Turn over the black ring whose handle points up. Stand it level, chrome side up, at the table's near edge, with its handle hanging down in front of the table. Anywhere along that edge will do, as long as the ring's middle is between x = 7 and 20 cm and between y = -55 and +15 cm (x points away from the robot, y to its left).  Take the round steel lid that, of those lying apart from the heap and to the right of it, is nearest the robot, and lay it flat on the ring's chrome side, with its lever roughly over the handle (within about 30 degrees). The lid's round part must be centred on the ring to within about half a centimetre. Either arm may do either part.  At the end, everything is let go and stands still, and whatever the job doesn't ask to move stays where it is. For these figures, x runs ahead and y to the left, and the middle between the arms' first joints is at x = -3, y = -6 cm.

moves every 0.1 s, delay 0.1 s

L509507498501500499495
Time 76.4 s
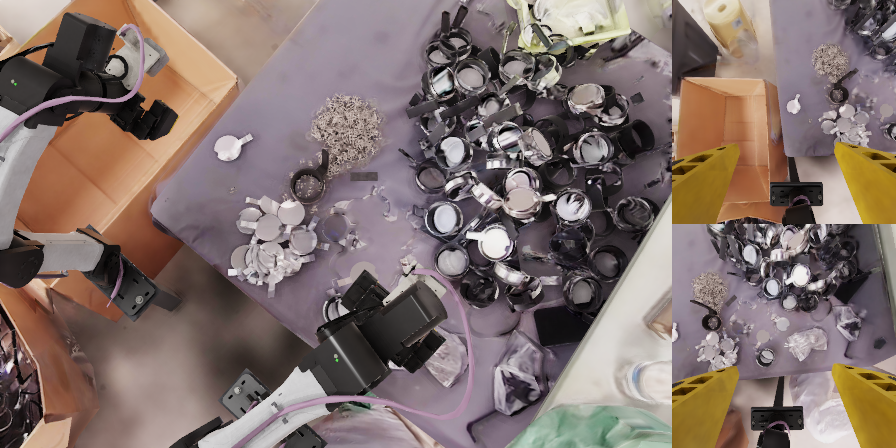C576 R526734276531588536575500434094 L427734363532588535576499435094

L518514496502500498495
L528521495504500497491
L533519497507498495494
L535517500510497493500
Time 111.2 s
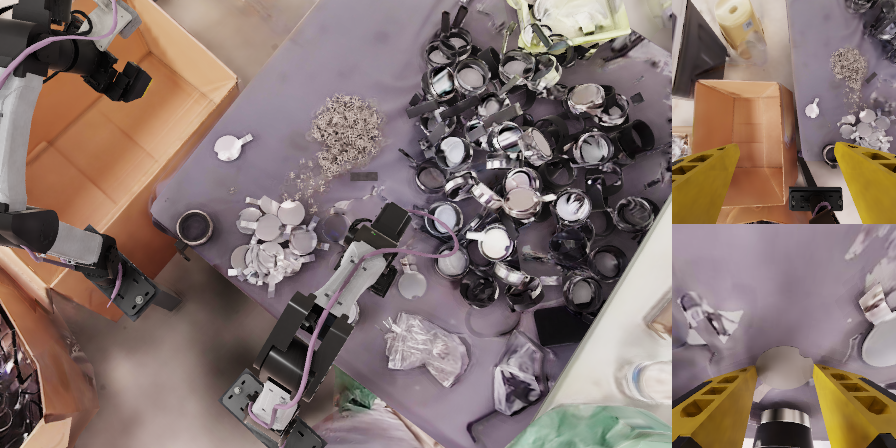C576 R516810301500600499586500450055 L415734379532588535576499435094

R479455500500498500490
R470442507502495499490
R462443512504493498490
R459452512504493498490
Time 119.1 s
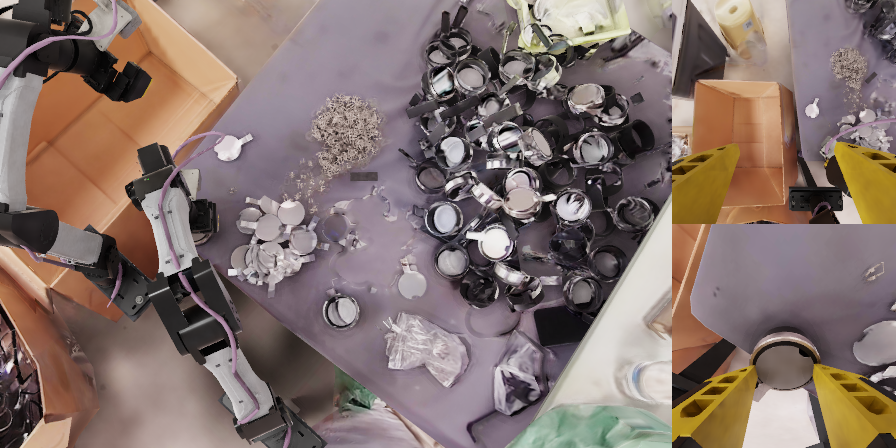C576 R430803326500600499600500508056 L415734379532588535576499435094

R500494499500500499513
R500489499
R501472501500501499515
R502454504500501500514
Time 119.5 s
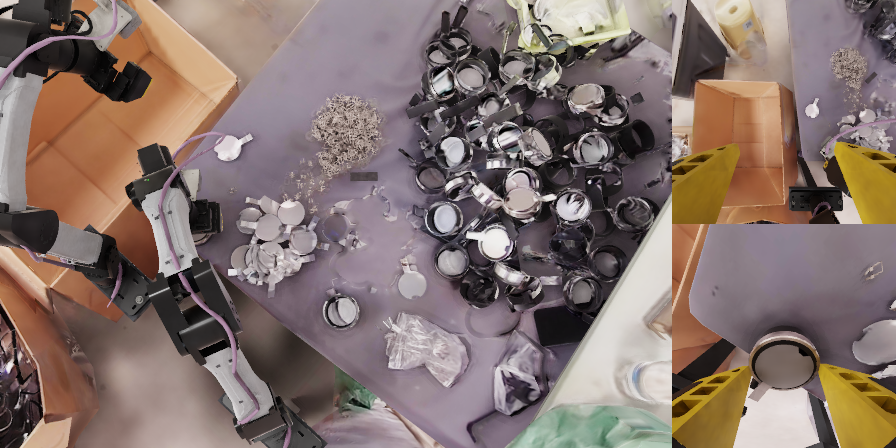C576 R431803325501600498600499508072 L415734379532588535576499435094

R503439507501500501519
R504433505501500501513
R506452498498500500507
R506473493497500499500
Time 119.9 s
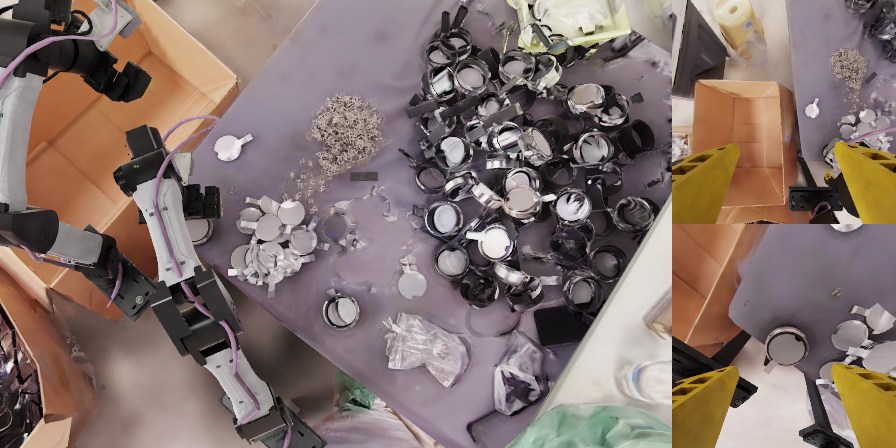C576 R430787330499600503600501507094 L415734379532588535576499435094

R506491489495499498500
R504497491496499499500
R502496496
R501496498
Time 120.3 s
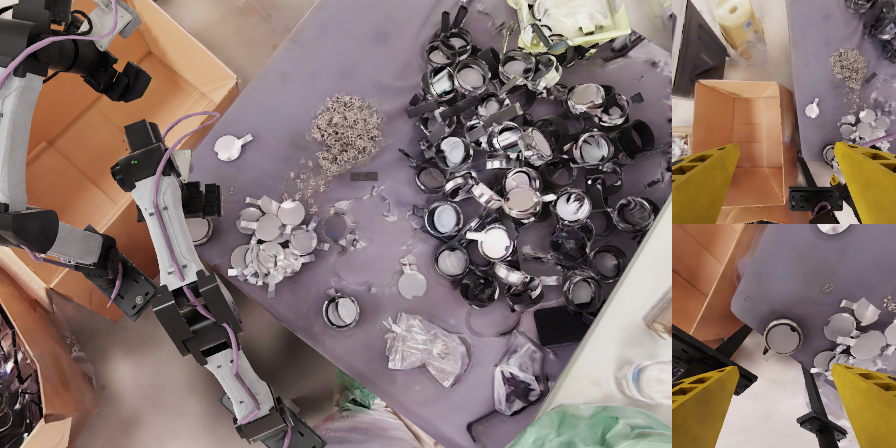C576 R431783328500600500600500507094 L415734379532588535576499435094

R500496499
R499496501
R499497502
R499498502
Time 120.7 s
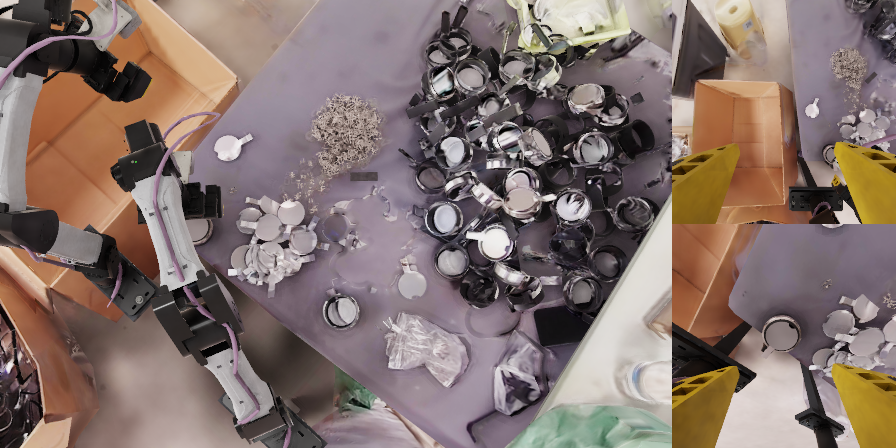C576 R431783327501600499600499508094 L415734379532588535576499435094

hold
hold
hold
hold
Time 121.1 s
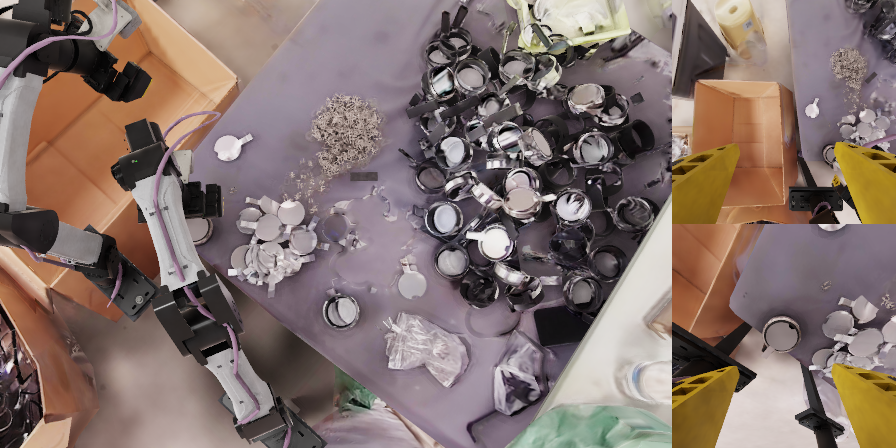C576 R431783327500600499600500508094 L415734379532588535576499435094

hold
hold
hold
hold
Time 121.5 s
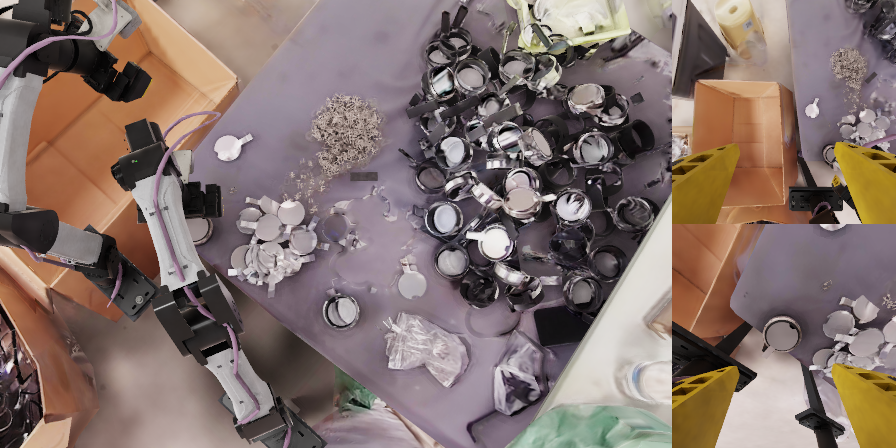C576 R431783327500600499600500508094 L415734379532588535576499435094

hold
hold
hold
hold
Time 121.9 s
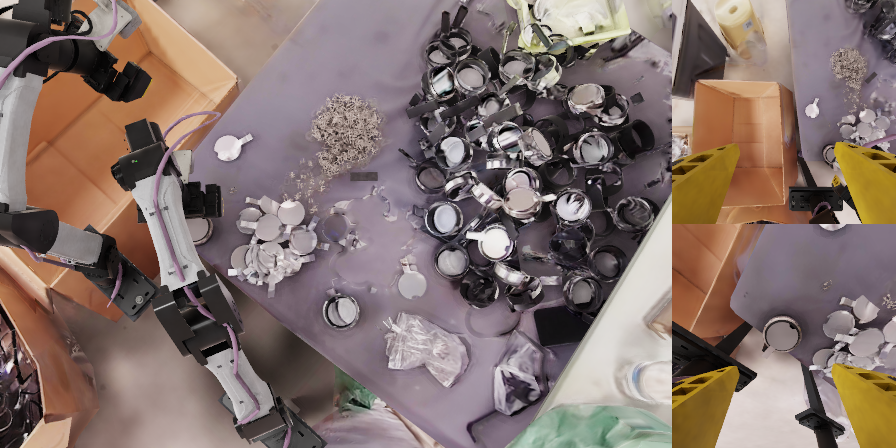C576 R431783327500600499600500508094 L415734379532588535576499435094

done
